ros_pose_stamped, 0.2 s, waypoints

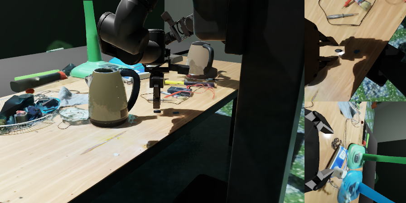R 469 -329 195, 81 20 -56, 25 -97 1, 107. L 181 60 41, 0 0 -100, -52 85 0, 35. Camera -443 951 436, 55 -76 -33, -81 -59 0
right_pose: {position: {x: 0.4694, y: -0.3293, z: 0.1947}, orientation: {x: -0.875, y: -0.112, z: -0.468, w: 0.056}}
right_gripper: {position: 0.1066}
left_pose: {position: {x: 0.1814, y: 0.0600, z: 0.0405}, orientation: {x: 0.271, y: -0.963, z: -0.001, w: 0.000}}
left_gripper: {position: 0.0352}

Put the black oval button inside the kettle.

left_pose: {position: {x: 0.1785, y: 0.0591, z: 0.0204}, orientation: {x: 0.278, y: -0.961, z: -0.003, w: 0.002}}
left_gripper: {position: 0.0358}
